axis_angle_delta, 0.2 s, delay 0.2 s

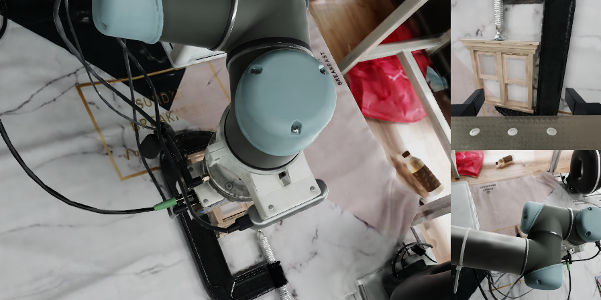R 672 -21 114, -2 28 -96, 3 -96 -28, 97. Camera 792 -366 765, -23 48 -84, 39 84 38

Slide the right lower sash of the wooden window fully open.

position: -0.3 -0.8 1.0; rotation: 0.00 -1.00 0.00 0.5; gripper: 11.1
